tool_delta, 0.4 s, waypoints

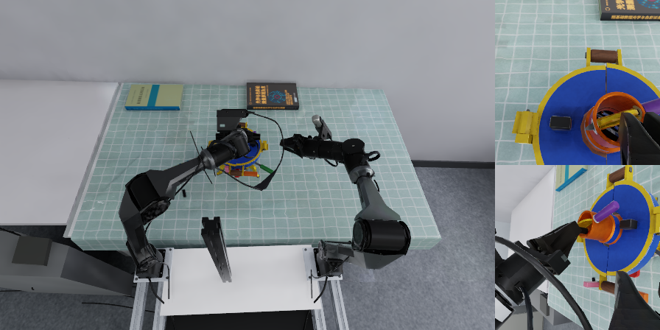R 139 698 507, -75 48 45, 56 82 6, 25. L -18 724 572, 1 70 71, 100 0 -1, 10. Camera 968, 1 85 52, 100 -2 0

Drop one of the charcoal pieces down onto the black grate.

R500500500500500500501 L498499504500500500490
